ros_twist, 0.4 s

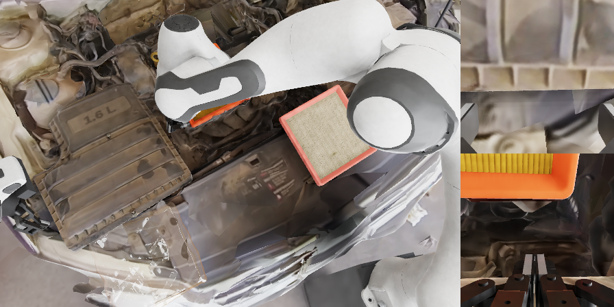R 513 82 58, -13 23 -96, -92 -38 4, 1. L 347 429 69, 3 -15 -99, -92 -38 3, 85. Camera 39 16 896, 39 -8 -92, -20 -98 0

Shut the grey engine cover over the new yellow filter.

right_twist: {linear: {x: -0.010, y: 0.027, z: 0.000}, angular: {x: 0.00, y: 0.00, z: 0.00}}
right_gripper: {position: 0.000}
left_twist: {linear: {x: 0.011, y: -0.025, z: -0.002}, angular: {x: 0.00, y: 0.00, z: 0.00}}
left_gripper: {position: 0.085}
